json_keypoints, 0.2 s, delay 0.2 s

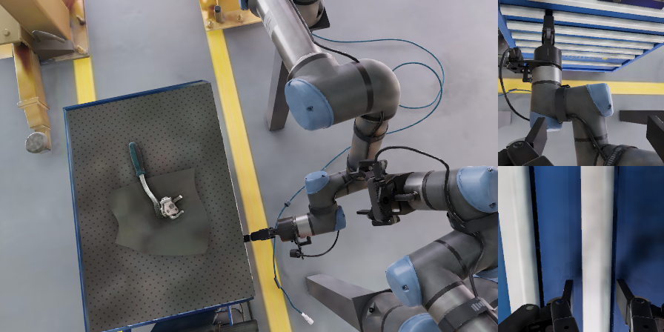R 320 185 -138, 98 0 -20, 20 0 98, 42. L 36 144 176, 40 -20 -90, 1 -97 22, 88. Camera 314 215 995, -5 -23 -97, -98 21 0
{"right": {"points": [202.5, 184.7, -114.0, 313.9, 185.0, -168.1, 326.2, 185.2, -107.8]}, "left": {"points": [-12.0, 168.2, 283.1, 35.9, 91.5, 187.7, 35.3, 196.3, 163.7]}}

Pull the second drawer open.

{"right": {"points": [206.9, 185.3, -113.9, 318.4, 185.5, -167.9, 330.7, 185.7, -107.3]}, "left": {"points": [-11.9, 168.1, 283.3, 35.8, 91.3, 187.8, 35.2, 196.1, 163.7]}}
